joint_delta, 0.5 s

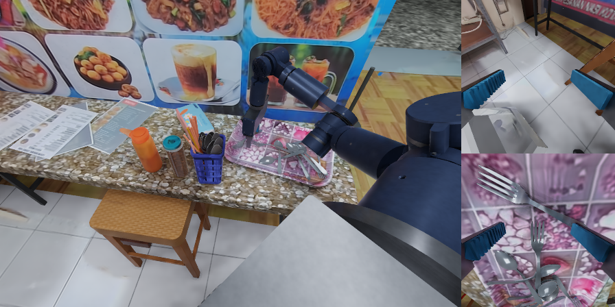R joints 149 -62 61 50 -140 99 -23, 543 -545 39, 2 0 -100, 41 -91 1, 92. L joints -81 -95 98 -77 28 22 -25, 580 421 -158, 75 1 -66, -1 -100 -3, 91. Torso joints 556. Base. Head -42 50. Camera 133 -55 682, 48 -43 -76, -67 -74 -1

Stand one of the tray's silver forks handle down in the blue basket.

R499498499499498502500444 B500500500 E500500
